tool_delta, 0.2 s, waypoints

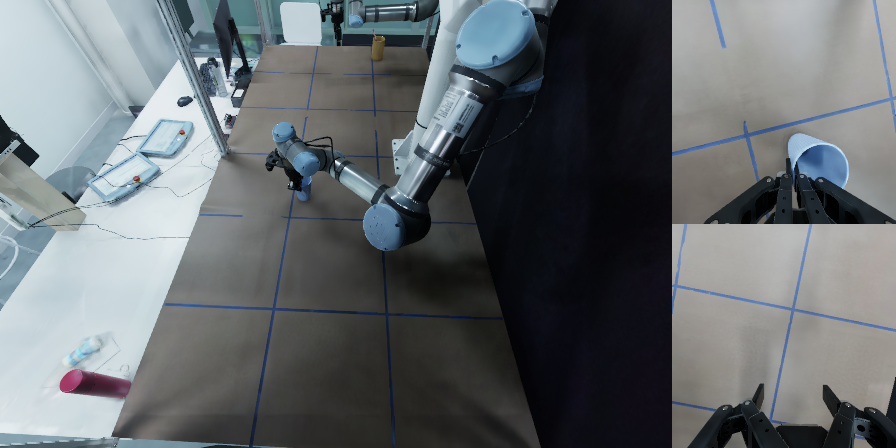R 6 826 1938, 2 100 3, -15 -2 99, 88. L -161 912 817, 4 99 10, 27 -10 96, 5. Camera 1013, 0 82 57, 100 1 0

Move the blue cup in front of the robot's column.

L520519430500500500495
